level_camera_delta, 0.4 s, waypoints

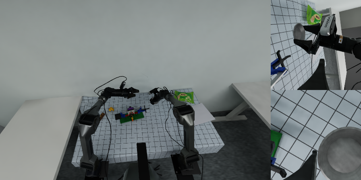R 163 856 617, -18 91 36, 85 -4 53, 81. L -16 673 561, 91 34 24, 39 -90 -19, 68. Camera 984, -2 75 66, 100 3 0

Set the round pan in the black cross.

R435479434493457497460 L500500500500500500499
